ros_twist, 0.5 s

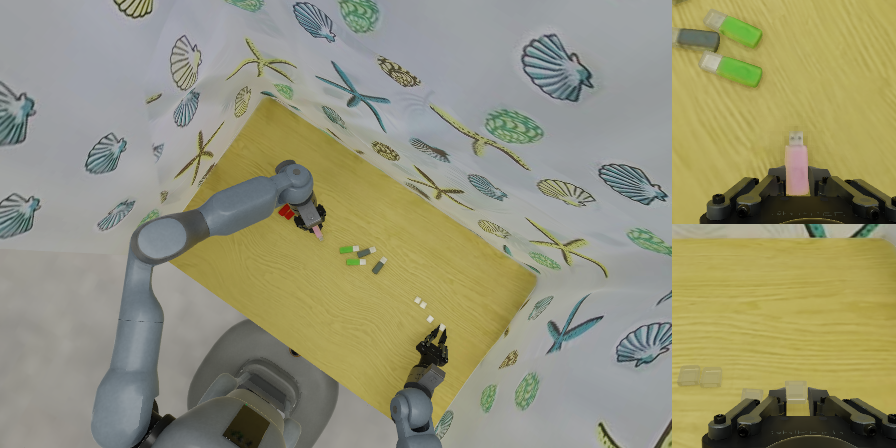R 507 -323 24, 71 -2 -70, -3 -100 0, 18. L 544 149 15, -16 -29 -94, -88 48 0, 19. Camera 468 23 1451, 9 6 -99, 56 -83 0

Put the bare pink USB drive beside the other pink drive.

right_twist: {linear: {x: 0.002, y: -0.002, z: -0.015}, angular: {x: 0.00, y: 0.03, z: -0.05}}
right_gripper: {position: 0.000}
left_twist: {linear: {x: 0.000, y: 0.000, z: -0.007}, angular: {x: -0.01, y: 0.01, z: 0.01}}
left_gripper: {position: 0.000}
